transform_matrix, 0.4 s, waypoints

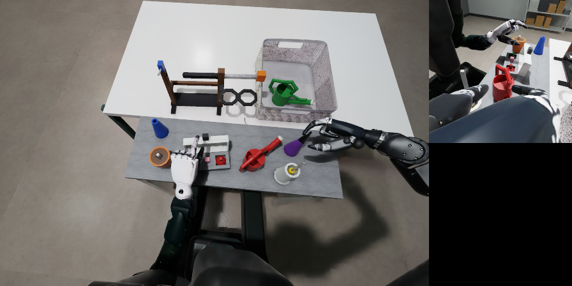R 416 -183 199, -34 86 -37, 92 38 5, 32, tips -15 79 174, -17 134 182, -23 96 122, -42 99 120, -60 102 115. L 380 141 153, 95 -26 -15, 20 19 96, 60, tips -4 85 171, -7 159 180, 4 105 117, 24 109 118, 42 111 116. Camera 171 60 717, 36 6 -93, 13 -99 -1
right matrix: -0.190 0.922 -0.338 0.416 0.324 0.384 0.865 -0.183 0.927 0.055 -0.371 0.199; gripper: 0.032; thumb: -0.015 0.079 0.174; index: -0.017 0.134 0.182; middle: -0.023 0.096 0.122; ring: -0.042 0.099 0.120; little: -0.060 0.102 0.115
left matrix: 0.222 0.203 0.954 0.380 0.945 0.195 -0.261 0.141 -0.239 0.960 -0.148 0.153; gripper: 0.060; thumb: -0.004 0.085 0.171; index: -0.007 0.159 0.180; middle: 0.004 0.105 0.117; ring: 0.024 0.109 0.118; little: 0.042 0.111 0.116

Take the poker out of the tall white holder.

right matrix: -0.164 0.893 -0.420 0.360 0.298 0.450 0.842 -0.199 0.940 0.013 -0.340 0.162; gripper: 0.029
left matrix: 0.221 0.202 0.954 0.380 0.945 0.195 -0.261 0.140 -0.239 0.960 -0.148 0.153
